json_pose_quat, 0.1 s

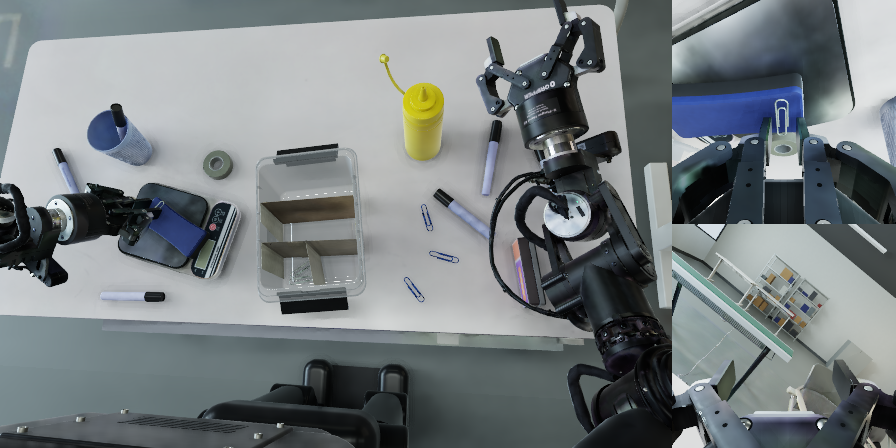R 586 -313 266, 97 22 6, 13 -77 62, 87. L 375 280 78, 36 -29 -89, 61 79 -1, 23. Camera 161 -193 851, 24 17 -95, 7 -98 -16
{"right": {"position": [0.586, -0.313, 0.266], "rotation": [0.164, 0.617, 0.297, 0.710], "gripper": 0.087}, "left": {"position": [0.375, 0.280, 0.078], "rotation": [0.225, 0.311, 0.920, -0.079], "gripper": 0.023}}

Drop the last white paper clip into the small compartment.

{"left": {"position": [0.373, 0.278, 0.074], "rotation": [0.223, 0.313, 0.920, -0.079], "gripper": 0.024}}
